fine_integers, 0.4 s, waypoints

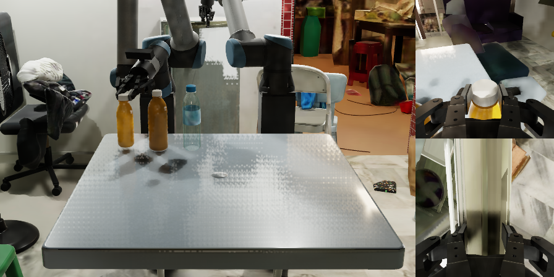R 839 49 249, 14 11 -98, -84 -51 -18, 41. L -588 298 173, -88 31 -35, 34 94 0, 33. Camera -2289 47 562, 95 0 -30, 0 -100 -1
83925,4911,24868,-25932,14535,-1063,4076,-58760,29812,17307,-3349,-19103,-2242,3272

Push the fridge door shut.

83925,4911,24864,-25929,14535,-1067,4057,-58833,29757,16398,-3355,-19119,-2228,44
